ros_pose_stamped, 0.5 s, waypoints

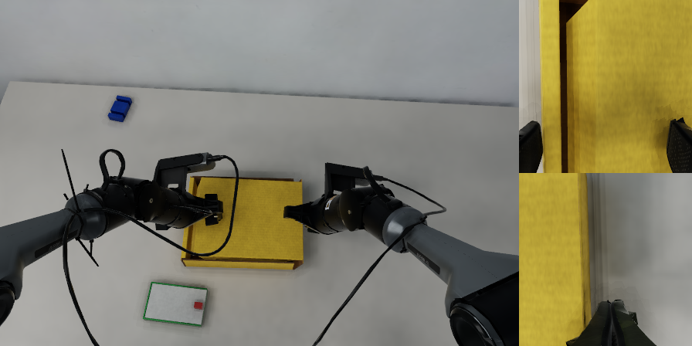R 316 -108 47, 24 27 -93, 3 -96 -27, 0. L 310 99 56, 27 -30 -92, 4 -95 32, 69. Camera 14 -31 821, 45 3 -89, 6 -100 0
right_pose: {position: {x: 0.3159, y: -0.1078, z: 0.0474}, orientation: {x: -0.983, y: 0.000, z: -0.124, w: 0.135}}
right_gripper: {position: 0.0000}
left_pose: {position: {x: 0.3098, y: 0.0991, z: 0.0565}, orientation: {x: 0.978, y: 0.042, z: 0.129, w: 0.157}}
left_gripper: {position: 0.0694}

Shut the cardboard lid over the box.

right_pose: {position: {x: 0.3149, y: -0.0957, z: 0.0478}, orientation: {x: -0.984, y: -0.002, z: -0.125, w: 0.129}}
left_pose: {position: {x: 0.3095, y: 0.0937, z: 0.0555}, orientation: {x: 0.978, y: 0.043, z: 0.129, w: 0.157}}
left_gripper: {position: 0.0698}
